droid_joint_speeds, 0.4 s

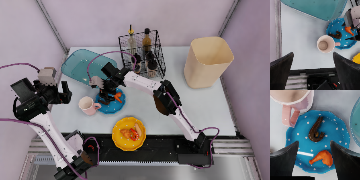R joints 54 136 121 -42 -29 -35, 276 189 91, -11 68 -73, 99 13 -2, 69. L joints 38 47 72 -70 33 28, 186 354 290, 81 -7 -58, -8 -100 1, 86. Camera -198 -23 943, 52 4 -86, 1 -100 -4

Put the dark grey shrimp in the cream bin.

[0.00, -0.01, -0.02, 0.02, 0.00, 0.01, 0.19, 0.00, 0.00, 0.00, 0.00, 0.00, 0.00, 0.00]
